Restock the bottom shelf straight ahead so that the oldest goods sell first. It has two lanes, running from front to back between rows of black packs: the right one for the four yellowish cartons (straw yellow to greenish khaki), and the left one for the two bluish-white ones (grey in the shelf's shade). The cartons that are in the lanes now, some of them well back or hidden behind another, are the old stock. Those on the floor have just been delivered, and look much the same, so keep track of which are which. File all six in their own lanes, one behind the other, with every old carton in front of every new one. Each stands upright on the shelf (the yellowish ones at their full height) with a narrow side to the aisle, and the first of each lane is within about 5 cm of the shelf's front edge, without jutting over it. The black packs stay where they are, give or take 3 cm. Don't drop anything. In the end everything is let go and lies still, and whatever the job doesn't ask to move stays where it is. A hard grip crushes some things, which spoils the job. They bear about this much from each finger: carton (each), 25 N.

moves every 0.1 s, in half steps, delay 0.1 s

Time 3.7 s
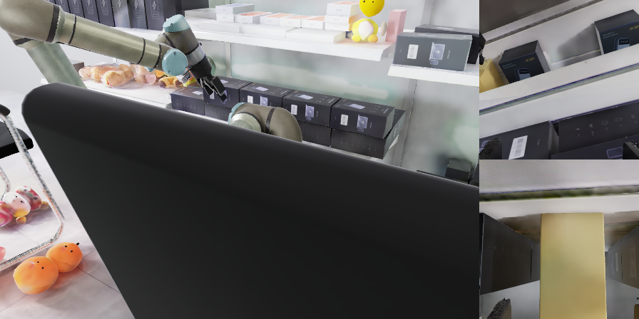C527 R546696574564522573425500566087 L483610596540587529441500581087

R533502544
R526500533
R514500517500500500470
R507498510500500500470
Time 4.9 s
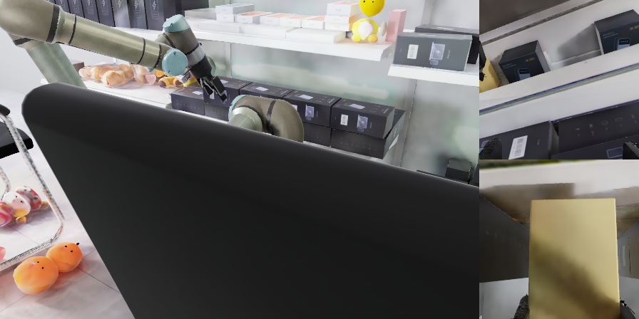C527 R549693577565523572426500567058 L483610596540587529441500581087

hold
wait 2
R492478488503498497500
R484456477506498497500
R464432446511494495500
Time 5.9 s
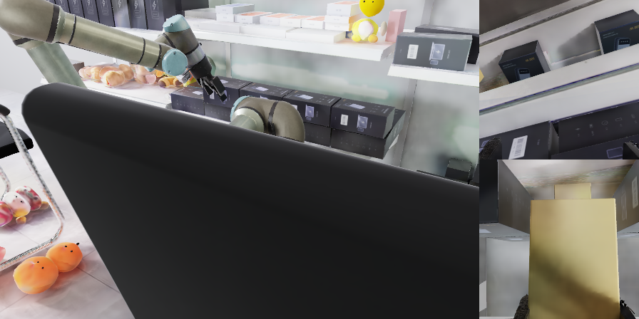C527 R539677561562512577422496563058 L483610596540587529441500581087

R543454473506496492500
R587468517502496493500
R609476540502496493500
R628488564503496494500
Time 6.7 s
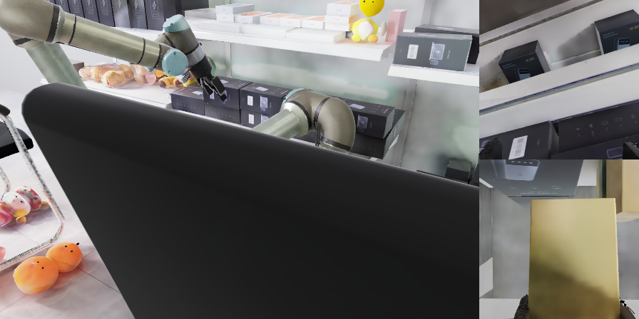C527 R573669570558506581419499558058 L483610596540587529441500581087

R601520559478498515500
R568524546480498513500
R547526536485498511500
R522526521493498504500
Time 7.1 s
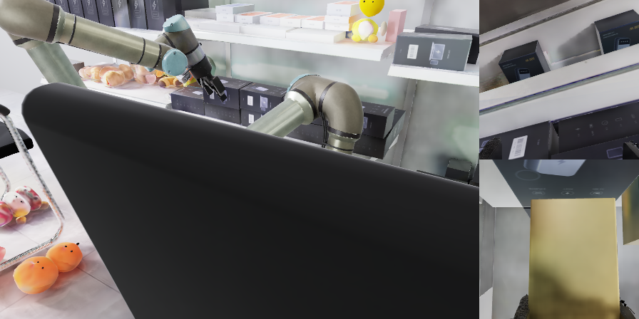C527 R589674580555520581418500557058 L483610596540587529441500581087

R512524513
R503514506
R500508503
hold
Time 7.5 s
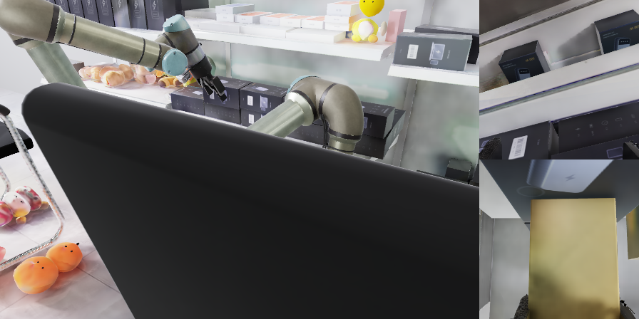C527 R592678582555523580417500556058 L483610596540587529441500581087

hold
R499500499500500500516
R499500499500500500516
R489498485500500500515
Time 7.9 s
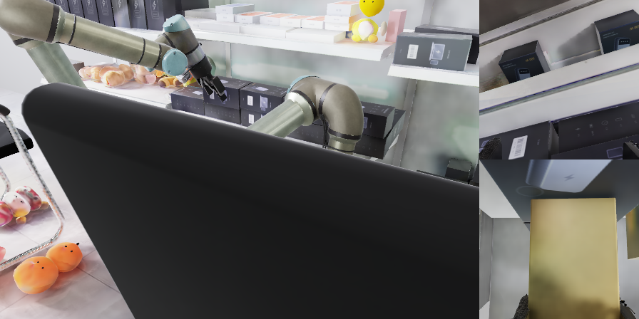C527 R592677582555523581417500556065 L483610596540587529441500581087

R481496471
R461494446
R450492432
R428506444496500504511
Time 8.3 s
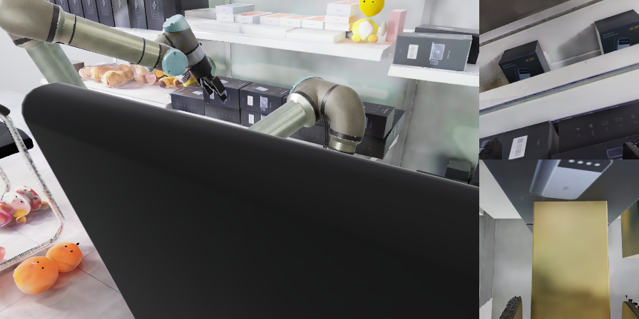C527 R587677576555523581417500556074 L483610596540587529441500581087

R416520466493500507511
R396540506485500511511
R387550532481500512500
R388554550480500513500
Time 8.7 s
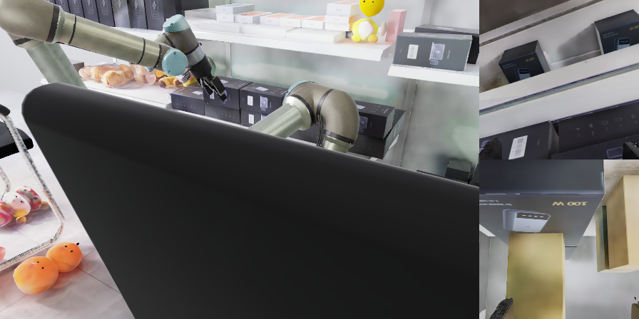C527 R570681572553530579417500556085 L483610596540587529441500581087

R398550549483500511500
R424542539487500509500
R444536528490500507500
R477518513496502504500
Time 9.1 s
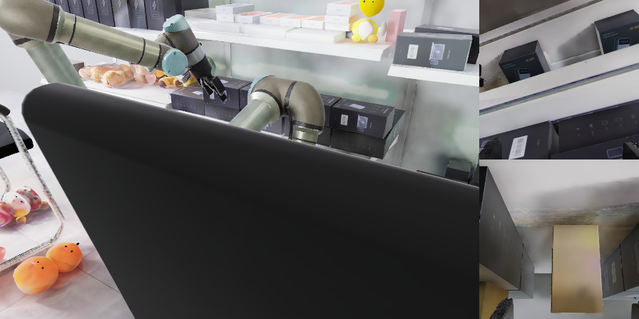C527 R553691580551542575417500556085 L483610596540587529441500581087

R491506505
hold
hold
hold
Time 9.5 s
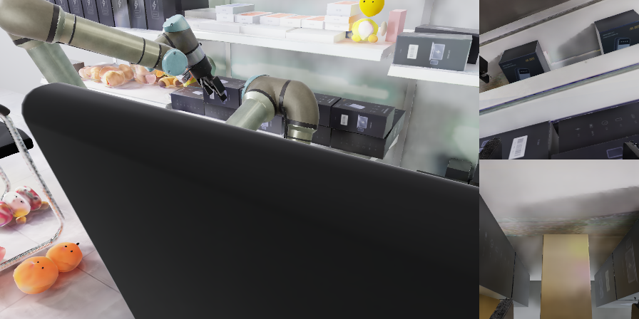C527 R551692581551544574418500557085 L483610596540587529441500581087

R515504522
R530510543
R551514575500498500500
R562516590
R559514584
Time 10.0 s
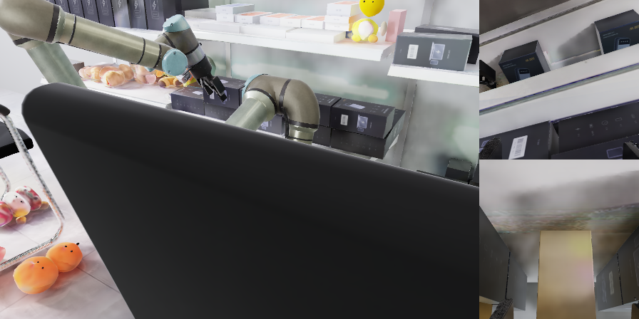C527 R557695590550544574417500556085 L483610596540587529441500581087

R549512570
R532508546
R524506535
R512506516500500500474
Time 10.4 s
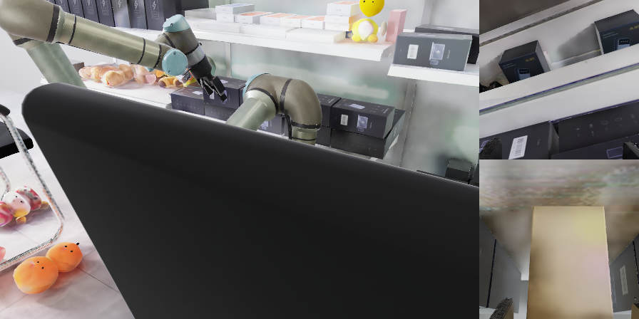C527 R565697602550544575417500556085 L483610596540587529441500581087

R507504507500500500474
R503502500500500500474
R503500500500500500491
R495490491
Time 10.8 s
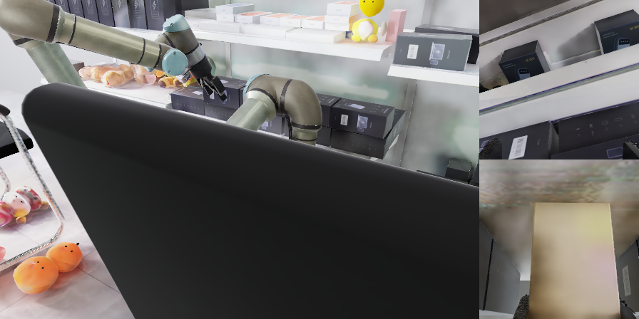C527 R566697603550544575417500556059 L483610596540587529441500581087

R489480483
R480474470
R474476464
R481486474
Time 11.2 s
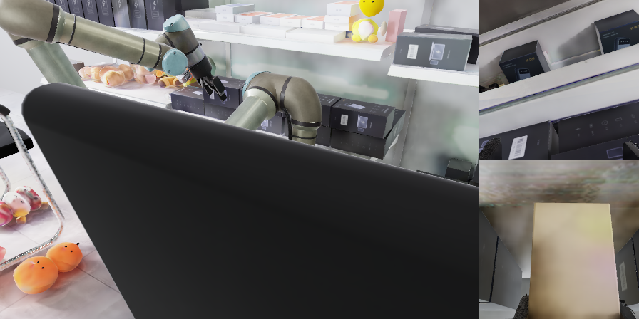C527 R564695599550544574417500556058 L483610596540587529441500581087

R493492490
R501496501
R501496501
R501496501
R501496501
R501496501
hold
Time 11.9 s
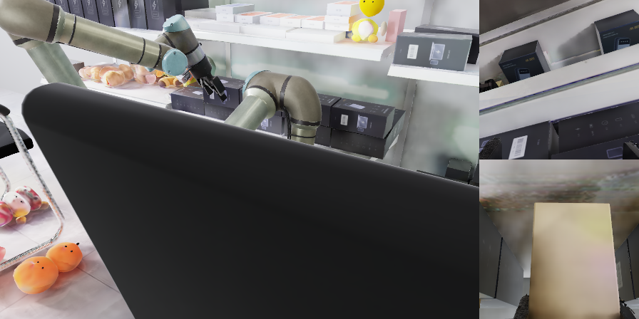C527 R562694597550544574417500556058 L483610596540587529441500581087

hold
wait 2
R493478490501498499500
R488456478506498497500
R469438444509498497500
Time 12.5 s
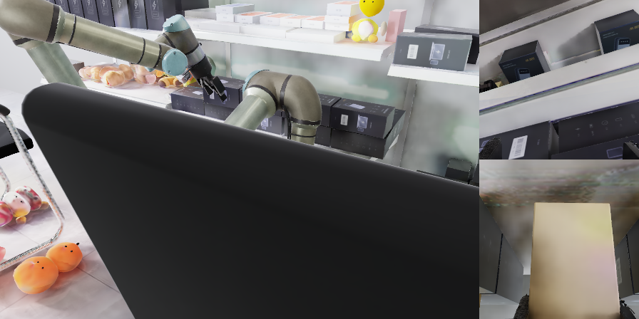C527 R561691596550543575417500555058 L483610596540587529441500581087

R457438419513498499500
R451436395510496502500
R458434391508496503500
R488438391500500503500
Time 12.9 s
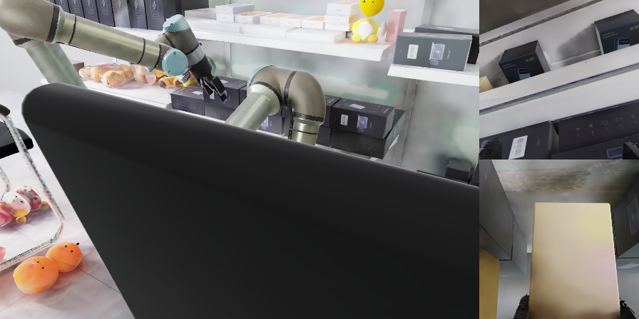C527 R554679581549537579416496554058 L483610596540587529441500581087

R518440399497502500500
R561458407490506498500
R585474412490506498500
R595504441489506500500
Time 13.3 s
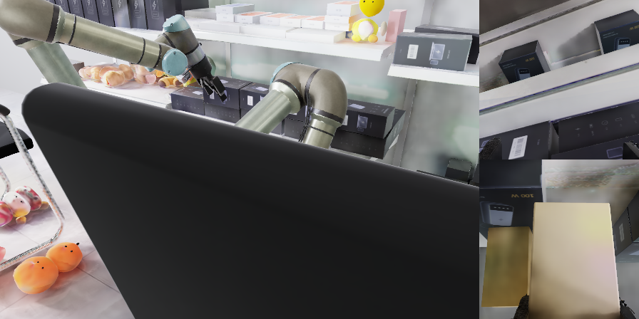C527 R559669563550539577417498555058 L483610596540587529441500581087

R589522469491502503500
R565540502494500503500
R546544514
R519542518
